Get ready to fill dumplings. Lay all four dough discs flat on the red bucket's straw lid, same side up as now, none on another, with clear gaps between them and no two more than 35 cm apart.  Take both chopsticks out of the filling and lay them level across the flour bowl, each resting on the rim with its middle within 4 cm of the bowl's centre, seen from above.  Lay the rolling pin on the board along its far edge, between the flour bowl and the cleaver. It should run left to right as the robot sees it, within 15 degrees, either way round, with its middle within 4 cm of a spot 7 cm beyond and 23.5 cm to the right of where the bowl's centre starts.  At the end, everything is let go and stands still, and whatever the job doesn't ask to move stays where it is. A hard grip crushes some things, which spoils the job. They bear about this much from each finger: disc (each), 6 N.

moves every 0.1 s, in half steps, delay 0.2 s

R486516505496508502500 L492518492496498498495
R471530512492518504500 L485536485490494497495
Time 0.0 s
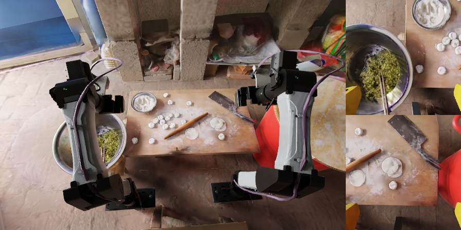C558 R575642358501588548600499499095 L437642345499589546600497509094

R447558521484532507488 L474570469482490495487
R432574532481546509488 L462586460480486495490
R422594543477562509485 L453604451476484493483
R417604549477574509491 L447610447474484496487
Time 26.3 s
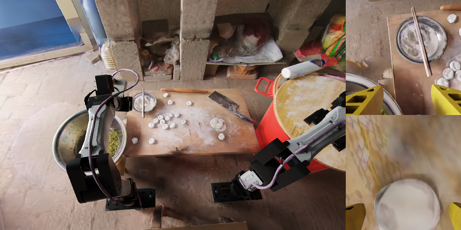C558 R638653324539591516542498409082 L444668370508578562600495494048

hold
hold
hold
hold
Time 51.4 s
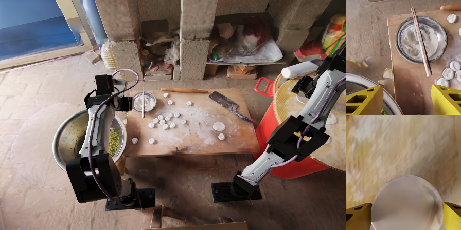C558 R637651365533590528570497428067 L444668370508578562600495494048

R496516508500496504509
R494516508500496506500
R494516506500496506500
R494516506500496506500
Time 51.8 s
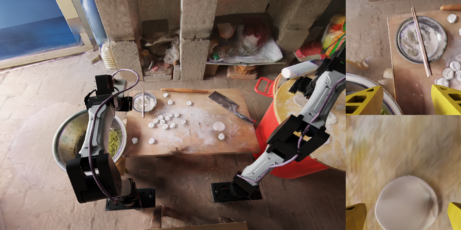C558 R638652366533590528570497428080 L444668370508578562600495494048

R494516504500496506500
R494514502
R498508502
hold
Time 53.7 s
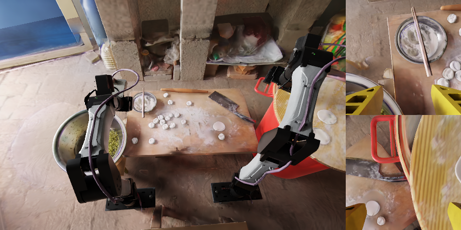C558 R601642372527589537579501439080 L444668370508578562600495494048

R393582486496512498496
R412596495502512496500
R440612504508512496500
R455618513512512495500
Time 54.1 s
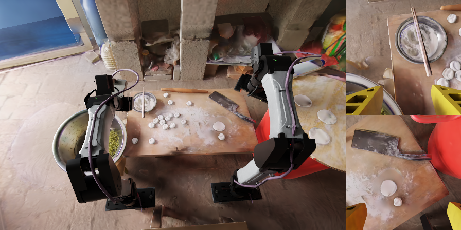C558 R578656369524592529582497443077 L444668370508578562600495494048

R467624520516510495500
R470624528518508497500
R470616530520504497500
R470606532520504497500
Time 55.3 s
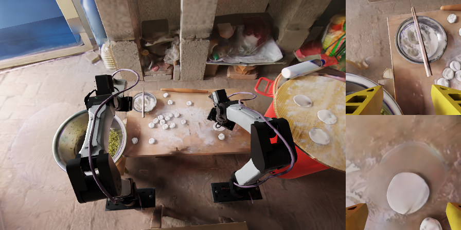C558 R563705370522592533583500444077 L444668370508578562600495494048

R508504498500506492500
R508504498500506492500
R508504498500504494500
R506502498
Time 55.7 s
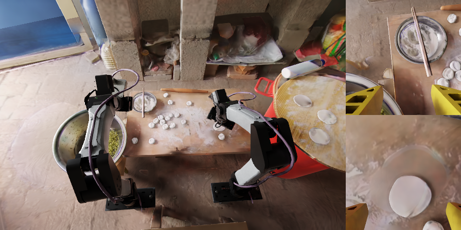C558 R563705371524591534582500443077 L444668370508578562600495494048

R504500498
hold
hold
hold
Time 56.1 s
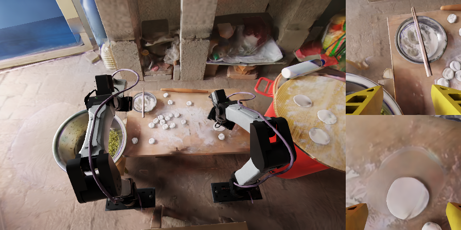C558 R564705371526591534581498442077 L444668370508578562600495494048

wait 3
R498526496
R496550496
R496564498
R496560506
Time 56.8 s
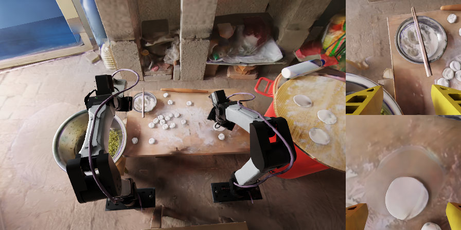C558 R564708369526591532582497442077 L444668370508578562600495494048

R495538516508500502500
R495522520510500503500
R495508520508500504500
R497506512
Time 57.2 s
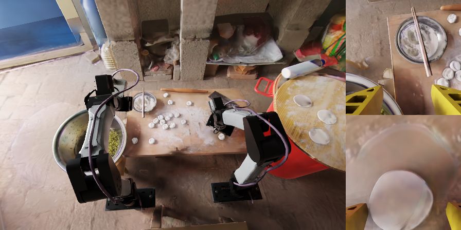C558 R564717368526591531582496442077 L444668370508578562600495494048

R498504506
R500504504
R500504502
R500504502
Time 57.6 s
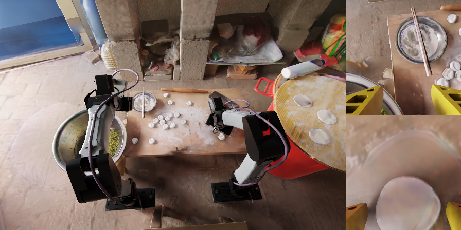C558 R563717370526591533582498442077 L444668370508578562600495494048

R500504502
hold
hold
R498504498
R498504496
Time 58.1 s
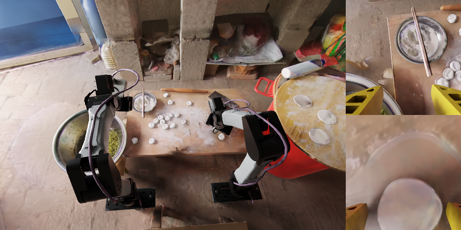C558 R563717370526591534582499442077 L444668370508578562600495494048

R498504496
R500504498
R500504498498500500482
R500504498498500500482
R498504496498500500490
R498504494
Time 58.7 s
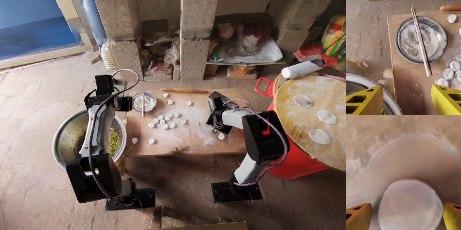C558 R563717371526590534582499442061 L444668370508578562600495494048

R500504494
R500504494
R500494498500500500500
R500486500504500502500
R500470506510500501500
R499454510514500501500
R497436514522500503500
R497420522528500504500
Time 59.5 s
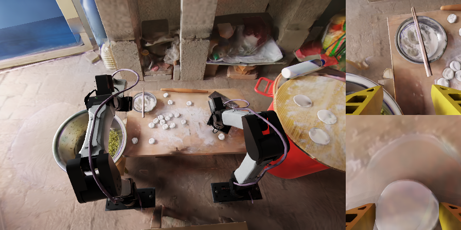C558 R563717370526590534582498442061 L444668370508578562600495494048

R497428524528500502500
R499446520520500501500
R501464514514500499500
R501468514514500499500
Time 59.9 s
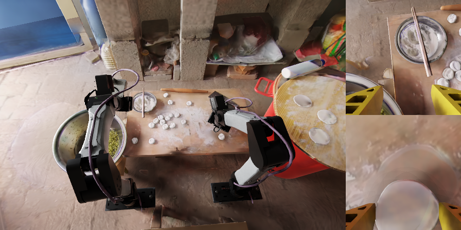C558 R563711372524588540582504442061 L444668370508578562600495494048

R499468514514500499500
R499468514514500499500
R501470514514500499500
R501478512510500499500
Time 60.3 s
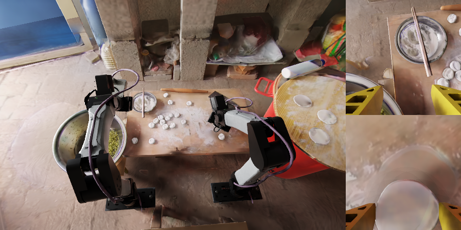C558 R563710372524588541582505442061 L444668370508578562600495494048

R500488508508500498500
R500496504
hold
hold
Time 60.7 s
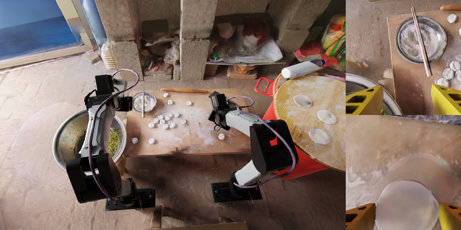C558 R563707373524586545582507443061 L444668370508578562600495494048

hold
hold
hold
R506480498498502500500
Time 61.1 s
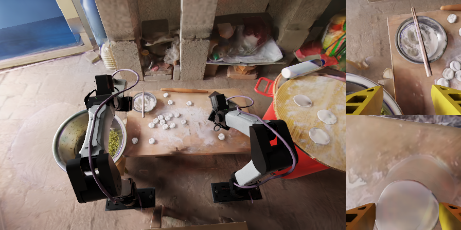C558 R563707373525586545582507443061 L444668370508578562600495494048

R512458493
R521418489496504500500
R529384490496506500500
R537358486496508500500
R542354471490508501500
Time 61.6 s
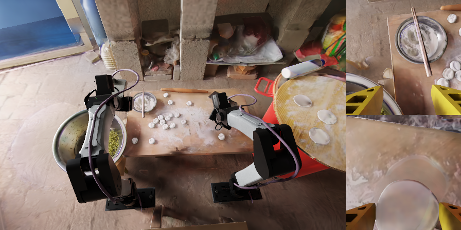C558 R565697373525585546581508442061 L444668370508578562600495494048

R544360457482506499500
R545364451478506499500
R549370445476506499500
R556376439476506501500
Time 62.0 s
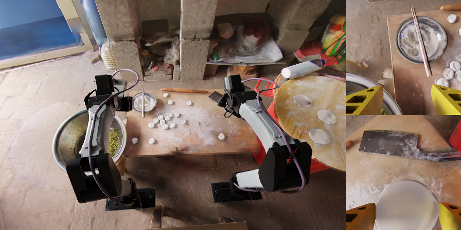C558 R572670373528583548578509438061 L444668370508578562600495494048

R574394430474506502500
R590412425474506504500
R606448422472504504500
R616472421472500506500
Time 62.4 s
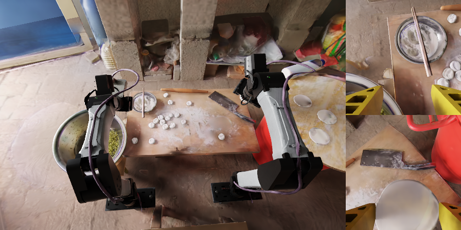C558 R585646366533583545573507432061 L444668370508578562600495494048

R616500425474496508500
R612512435481492509500
R597524452484488509500
R584528465490486509500
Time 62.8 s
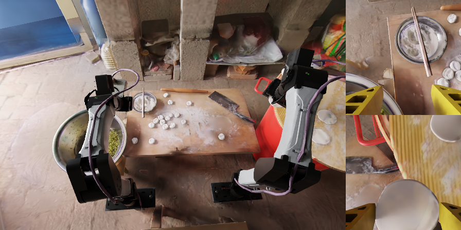C558 R608641352538587533566500425061 L444668370508578562600495494048

R555542485493484510500
R536554498493484512500
R515554511497486512500
R505544518499490510500
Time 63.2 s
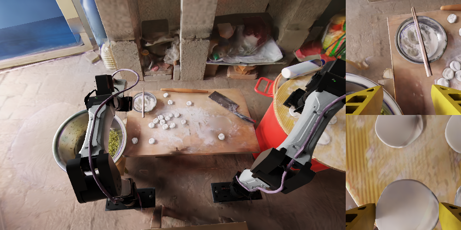C558 R621646343537589527566496425061 L444668370508578562600495494048

R501532518502492508500
R501524516504496508500
R501516514506496508514
R499508512506498506514
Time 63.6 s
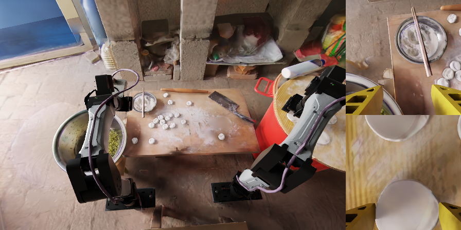C558 R622652345534591526569495428061 L444668370508578562600495494048

R499502510506498506509
R497502510504498506500
R496502508504498506500
R496502508504498506500
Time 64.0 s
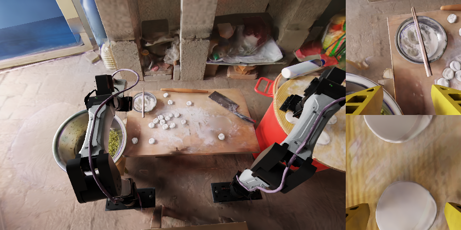C558 R622653345534590526569495428074 L444668370508578562600495494048

R496502506504500506500
R498502504
hold
hold
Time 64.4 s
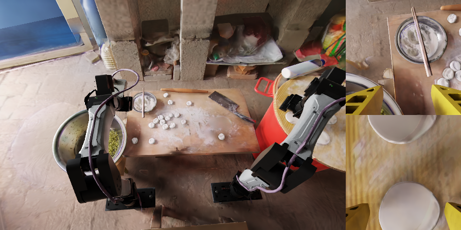C558 R622653346532590528570498429074 L444668370508578562600495494048

hold
hold
R498492498502500498500
R496484494504500496500
